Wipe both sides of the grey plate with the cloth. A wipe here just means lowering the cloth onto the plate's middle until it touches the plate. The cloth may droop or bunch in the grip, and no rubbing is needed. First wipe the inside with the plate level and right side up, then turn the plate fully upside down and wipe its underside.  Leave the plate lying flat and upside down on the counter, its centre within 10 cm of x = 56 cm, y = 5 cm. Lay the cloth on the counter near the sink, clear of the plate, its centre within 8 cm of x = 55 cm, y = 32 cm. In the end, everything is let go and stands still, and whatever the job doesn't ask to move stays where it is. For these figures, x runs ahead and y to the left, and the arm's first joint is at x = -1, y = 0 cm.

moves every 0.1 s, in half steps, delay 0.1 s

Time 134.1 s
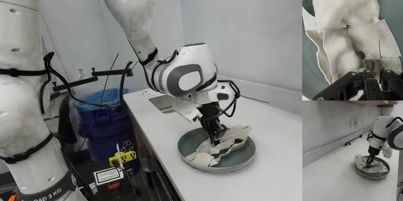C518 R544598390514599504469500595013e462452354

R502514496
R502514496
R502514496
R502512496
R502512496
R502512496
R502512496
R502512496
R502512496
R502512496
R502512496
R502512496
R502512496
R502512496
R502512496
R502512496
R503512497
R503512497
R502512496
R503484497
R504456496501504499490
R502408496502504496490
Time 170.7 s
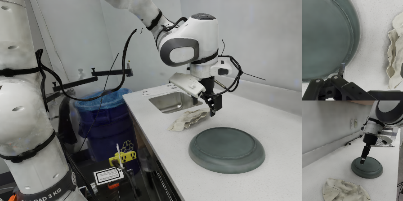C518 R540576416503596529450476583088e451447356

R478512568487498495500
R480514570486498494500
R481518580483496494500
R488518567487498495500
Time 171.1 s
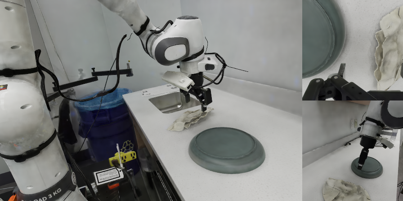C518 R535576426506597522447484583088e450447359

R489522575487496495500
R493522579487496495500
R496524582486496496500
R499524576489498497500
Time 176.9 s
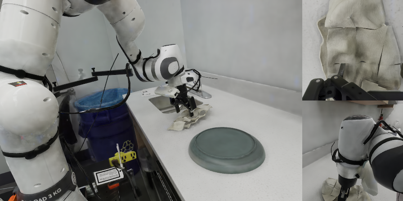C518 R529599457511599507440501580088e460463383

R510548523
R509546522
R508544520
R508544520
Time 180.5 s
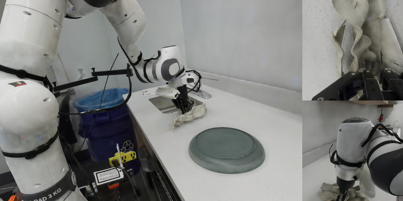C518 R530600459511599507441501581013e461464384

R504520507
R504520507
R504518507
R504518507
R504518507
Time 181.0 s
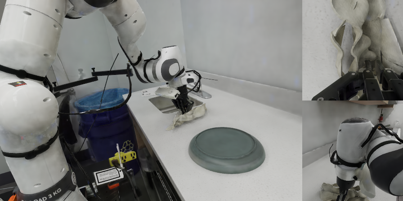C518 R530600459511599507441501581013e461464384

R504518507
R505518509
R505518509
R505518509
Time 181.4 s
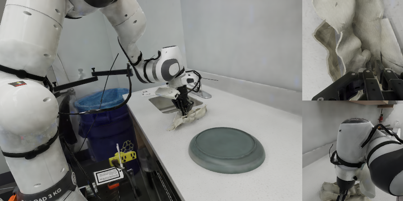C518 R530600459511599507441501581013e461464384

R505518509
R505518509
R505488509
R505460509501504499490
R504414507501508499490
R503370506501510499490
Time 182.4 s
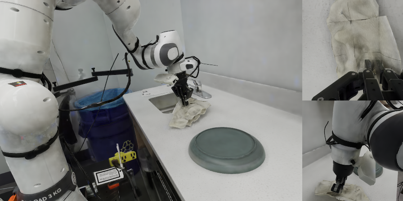C518 R531580460513599509445500583013e456457377

R499366472500512497490
R507374451502512496490
R516386429500514494490
R523414406500514494490
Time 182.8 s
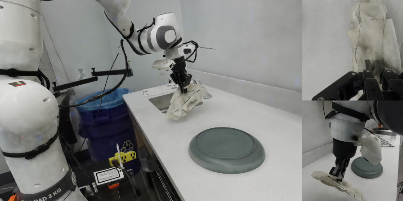C518 R533564457514599509449500586013e451451370

R522438393500514494490
R516458399502512496490
R513470399502510496490
R515476400502508496490
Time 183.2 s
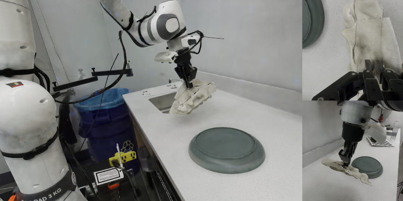C518 R537559443515599507456500590013e447447363

R519478399502506493490
R516478423503502492490
R516476423505502490490
R518476422506502492490
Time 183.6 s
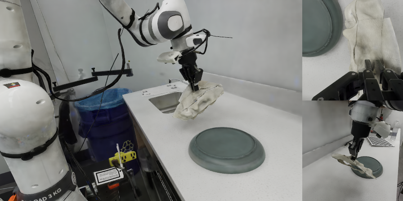C518 R540559431516599506460501592013e445445358

R521476410506504492490
R518476427505502493490
R518478424506502492490
R519478423506502492490
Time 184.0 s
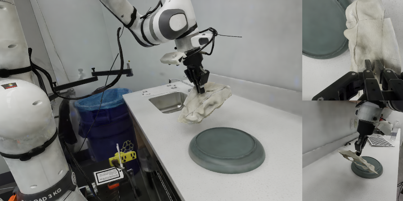C518 R543559419517598505463501593013e443444354

R524478413506504492490
R519478432506502492490
R518486430506502492490
R518494430505502493490
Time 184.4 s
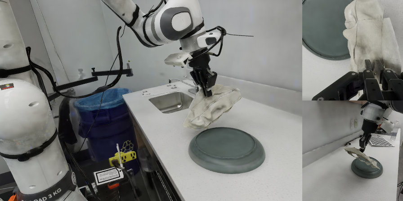C518 R547559408519598505466501594013e442443351

R516498434505502493490
R519514434506502495490
R519530437504502496490
R513524455504502496490
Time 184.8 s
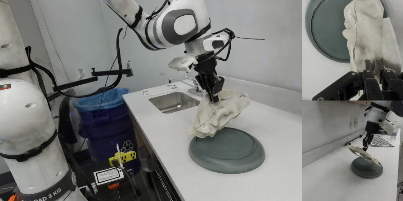C518 R549563397519598504469502595013e443443349

R513542472504500499490
R513558485504500499490
R515558492
R517572495503500500490
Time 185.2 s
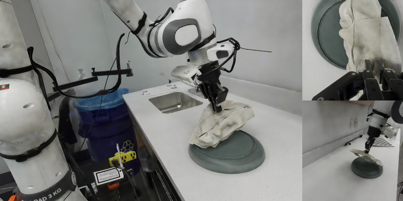C518 R549571393517598504470501595013e446444351

R517574498503498503490
R517570501
R520554504
R522542507501498499490
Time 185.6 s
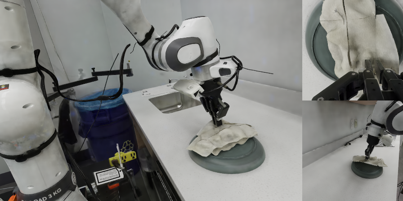C518 R548583391514599503470501595013e452447355

R522532510
R524524511
R522524510
R520526507503498500490
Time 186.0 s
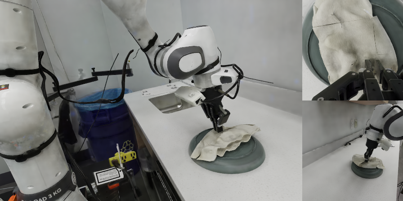C518 R548587392514599503470501595012e456449358

R521522505
R524516508
R525512510
R521514508
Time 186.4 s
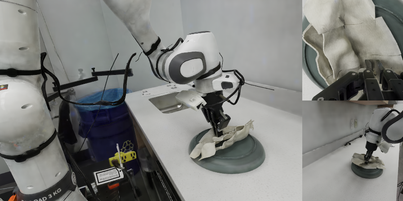C518 R548591392512599503470501595012e458450359

R519516509
R518514508
R518514508
R517512506
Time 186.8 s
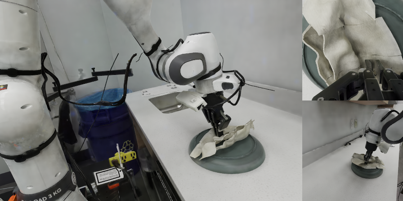C518 R549591392513599503470501595012e458451359

R517512506
R517512506
R517512506
R517512506
R517512506
R517484506
R517454506503498494490
R517408506505498490490
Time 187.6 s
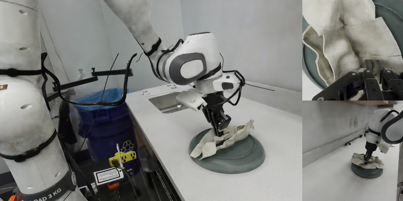C518 R549591392513599503470501595012e457450358

R513364505505498487490
R504338510505500487490
R495326515505502487490
R483346535505502490490
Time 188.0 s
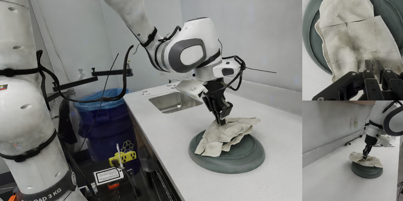C518 R552575394518598505469501595012e451447354

R475372553505502493490
R468412572503502494490
R469442585
R475462580
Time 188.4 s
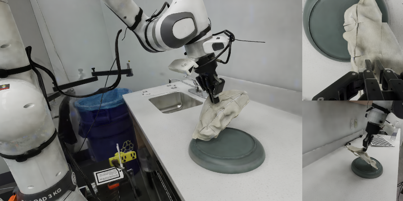C518 R548561403521597507469500595012e442443350

R478476582
R482484584499502501490
R484488590
R494490573
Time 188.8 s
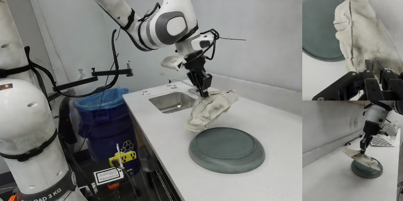C518 R542560415521598507468499595012e441443351

R496494576
R495496580
R493496590
R496494576
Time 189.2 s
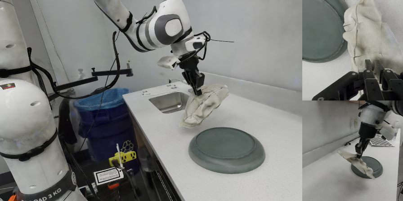C518 R539561426520598507468500595012e443444355

R495494580499502501490
R495494583
R493494593
R496494579
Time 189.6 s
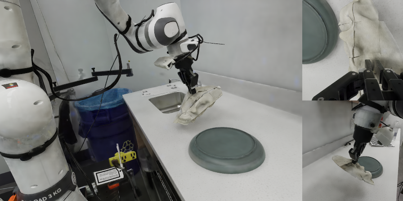C518 R536562437519598507468499595012e446446360

R493500582497504500490
R495506583
R494508586499504501490
R493522587
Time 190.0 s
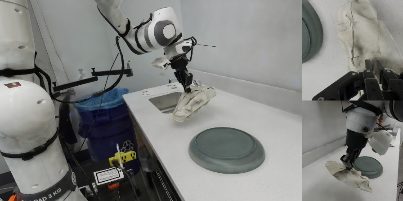C518 R533564448518598507469499595012e448449365

R494536586497502503490
R500534568
R504548555
R508560544499502501490
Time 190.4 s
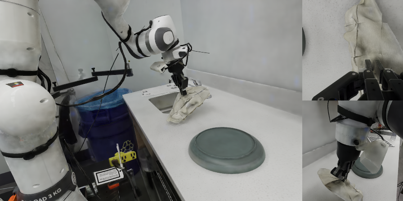C518 R530571457516599506469500595012e452453372

R510554537
R513564532500502500490
R516566529
R516566526
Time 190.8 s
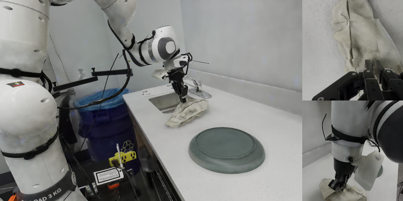C518 R529582459513599503469501595012e456457377

R517552525503502497490
R516542523
R517530522
R517522522503502497490
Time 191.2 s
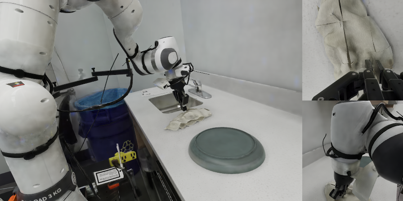C518 R529592460512599503469501595012e460461381

R517518519
R519514521
R517508519504500496490
R516510518
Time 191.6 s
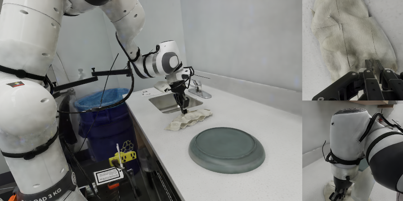C518 R529595460512599502469501595012e461463382

R515514516
R516520515
R515522513
R514520512
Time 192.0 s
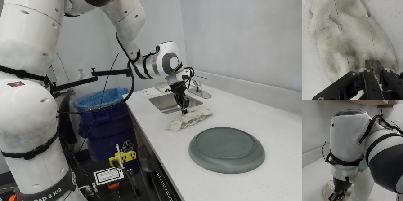C518 R529596461512599503469501595012e461464383

R514516512
R515506513
R519498515
R519492515
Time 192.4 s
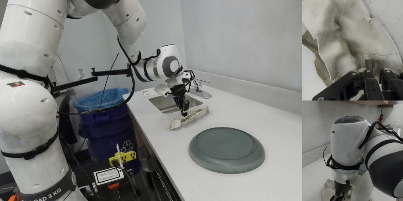C518 R529599460511599502469501595012e462465384

R519492515
R516494512
R511496509
R506498503
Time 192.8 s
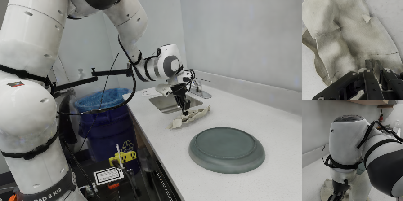C518 R531598462513599504469500595012e462465384

hold
hold
hold
hold
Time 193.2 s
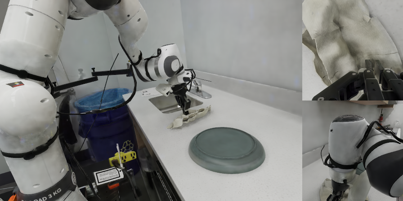C518 R531598462514599504469500595012e463466384

hold
hold
hold
hold
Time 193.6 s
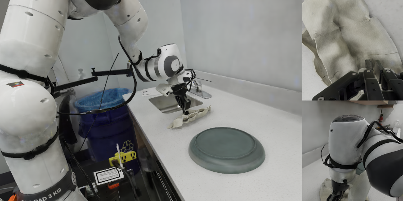C518 R531598462514599504469500595012e463466384

hold
hold
R499498499500500500540
R499498499500500500540
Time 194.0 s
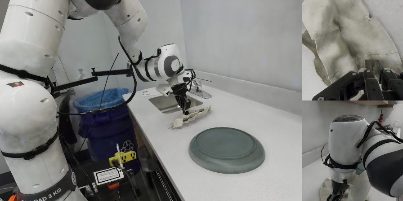C518 R531598462514599504469500595013e463466384

R499500499500500500540
R499498499500500500534
R499500499500500500525
R499500499500500500516
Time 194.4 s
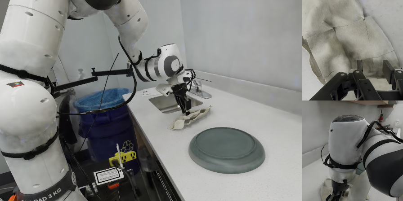C518 R531598462514599504469500595047e463466384

R499500499500500500508
hold
hold
hold
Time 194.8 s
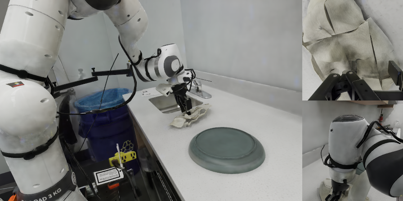C518 R531598462514599504469500595055e463466384

hold
hold
hold
hold
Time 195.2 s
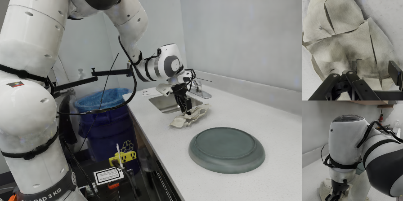C518 R531598462514599504469500595055e463465384

R494472497499500501507
R492444497499500501507
R483400494499500501516
R472364487499500501511
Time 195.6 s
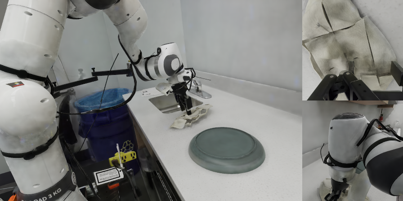C518 R532594463514599505469500595064e461463382

R458338484498500504519
R446330479498500504511
R439350477500500506515
R437374476500500506507
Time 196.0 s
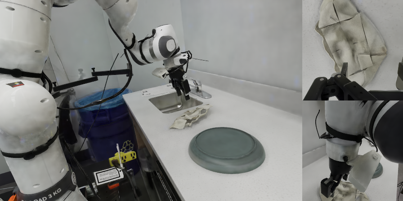C518 R529572462516599504469501595083e454455375

R449424479498500507505
R460462485498500507500
R471488492498500507500
R478500496500500508500
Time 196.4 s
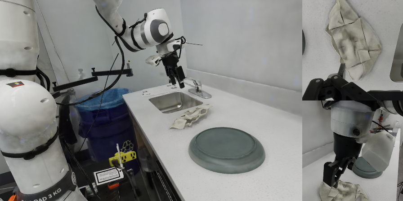C518 R525562459516599504469501595088e448450369

R480500499501500507500
R483496502501500507500
R486494502
R490492501
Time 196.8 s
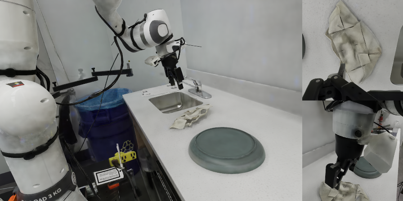C518 R523563459514599504470500596088e448450369

R496492501
R500494500
R503496500
R504500499
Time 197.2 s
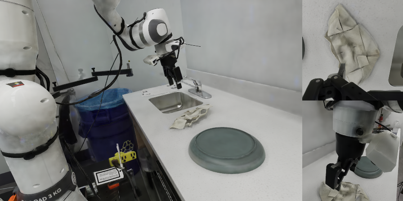C518 R522562459513599504469500595088e448450369

R503500500
R503502500
hold
hold
